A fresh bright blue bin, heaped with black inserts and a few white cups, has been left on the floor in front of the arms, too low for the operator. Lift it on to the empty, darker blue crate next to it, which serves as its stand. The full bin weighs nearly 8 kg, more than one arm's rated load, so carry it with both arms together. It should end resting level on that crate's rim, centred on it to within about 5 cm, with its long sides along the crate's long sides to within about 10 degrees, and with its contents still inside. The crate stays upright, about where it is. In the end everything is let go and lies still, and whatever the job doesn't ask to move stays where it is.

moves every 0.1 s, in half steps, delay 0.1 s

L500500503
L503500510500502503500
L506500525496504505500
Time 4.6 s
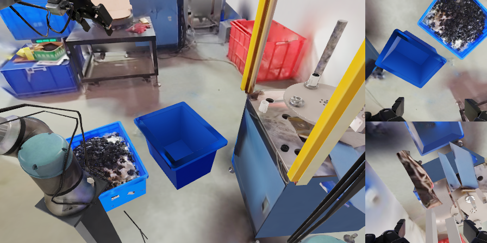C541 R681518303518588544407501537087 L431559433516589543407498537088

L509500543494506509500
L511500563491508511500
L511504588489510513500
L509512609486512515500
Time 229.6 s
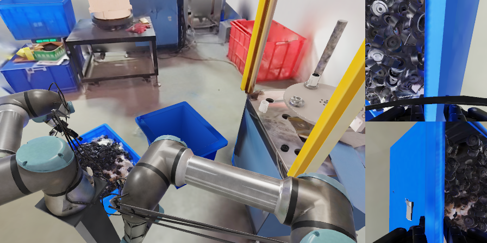C541 R416755401452571551451430552030 L329753493567574490442560556030

R481466508502500506490 L500484503
R481464508502500506490 L498482504
R481462508503500508490 L499480506
R483460510503500508490 L498478504
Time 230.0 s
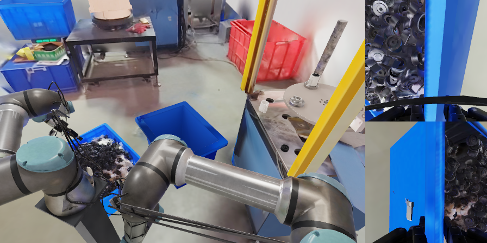C541 R416755401452571551451430552030 L329753493567574490442560556030

R483460510505500506490 L498476504
R483462510505500506490 L498478504
R483464510505500506490 L499480506
R483466510505500506490 L498484504
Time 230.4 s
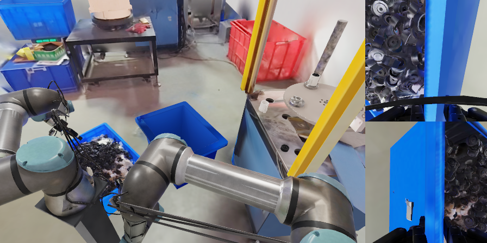C541 R416753401451571551451430552030 L329751493567574490442560556030

R483468510503500508490 L498486504
R483470510503500508490 L498488504
R481470508502500506490 L498488504
R481470508502500506490 L499488506
R481472508502500506490 L499488506
R483472510502500506490 L499488506
R483474510505500506490 L498488504
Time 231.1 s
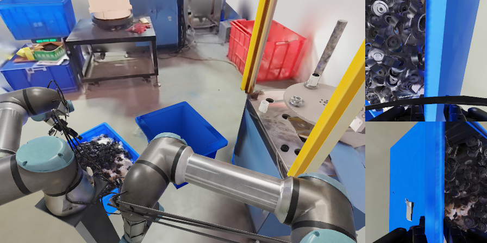C541 R416753401451571550451430552030 L329751493567574490442560556030

R483474510505500506490 L498490504
R483474510505500506490 L498490504
R483472510505500506490 L498488504
R483472510503500508490 L498490504
R483474510503502508490 L500490503
R483474510503500508490 L500490503
R483474510503500508490 L500490503
R483474510503500508490 L500490503
R483472510503500508490 L501488504
R483470510505500506490 L501486504
R483464510505500506490 L501480504
R484460512505500506490 L501476504
R485452510505502506490 L502470506
R485446513503502508490 L501464509
R485438513503502508490 L501456509
R486432515503500508490 L503450510
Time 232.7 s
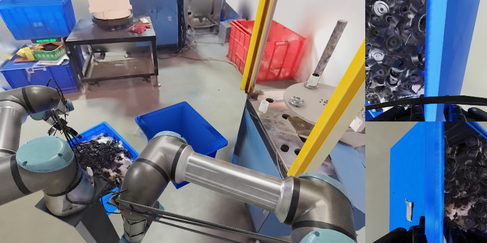C541 R416751401451571551451430551030 L330749493567574490442560556030

R486438515503500508490 L501456509
R488436514502500506490 L504452509
R488434514503500505490 L504450509
R488436514503500505490 L504452509
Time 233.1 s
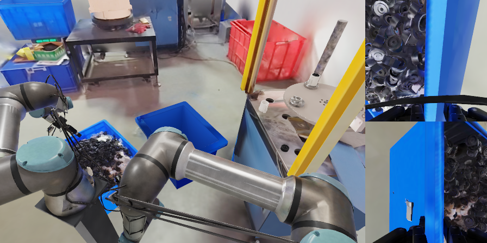C541 R417747401451571550451430552030 L330745493567574490442560556030

R488432514503500505490 L504448509
R489430515503500505490 L505446511
R489432515505500506490 L504446509
R489430515503500508490 L505444511
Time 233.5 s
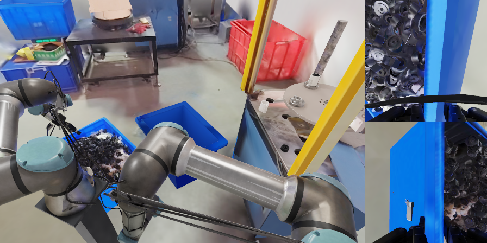C541 R417742402452571551451430551030 L330740494567574490442560556030

R491428514503500508490 L504442509
R491430514503500508490 L504444509
R491428514503500508490 L505442511
R489426515503500508490 L505442511
